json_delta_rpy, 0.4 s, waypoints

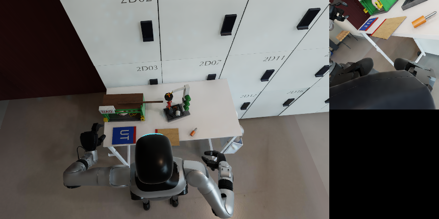R 119 -239 39, 44 86 -28, 63 -51 -59, 34, tips -16 64 127, -17 107 125, -50 44 58. L 268 284 128, 68 -41 -60, 65 -3 76, 46, tips 12 56 125, 13 110 132, 46 41 54. Camera -126 -34 1085, 46 -1 -89, -7 -100 -2

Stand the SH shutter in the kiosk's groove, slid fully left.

{"right": {"position": {"x": 7.1, "y": 29.6, "z": 5.0}, "rotation": {"roll": 14.2, "pitch": 15.4, "yaw": 2.4}, "grip": 0.33, "thumb": {"thumb_x": 0.0, "thumb_y": -0.3, "thumb_z": 0.0}, "index": {"index_x": -0.3, "index_y": 1.0, "index_z": 0.2}}, "left": {"position": {"x": 0.4, "y": 6.0, "z": 2.0}, "rotation": {"roll": 1.3, "pitch": -0.6, "yaw": 0.4}, "grip": 0.53, "thumb": {"thumb_x": -0.4, "thumb_y": 1.3, "thumb_z": -0.1}, "index": {"index_x": -0.1, "index_y": -0.4, "index_z": -0.1}}}
